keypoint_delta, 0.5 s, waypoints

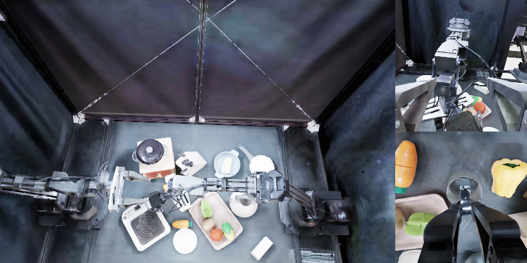R -39 1154 262, 0 100 0, -45 0 89, 9. L -148 928 235, 100 -2 -2, -3 -9 -100, 63. Camera 1229, 3 90 44, 100 -3 0

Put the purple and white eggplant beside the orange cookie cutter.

R501507501500499508508499492 L500500500
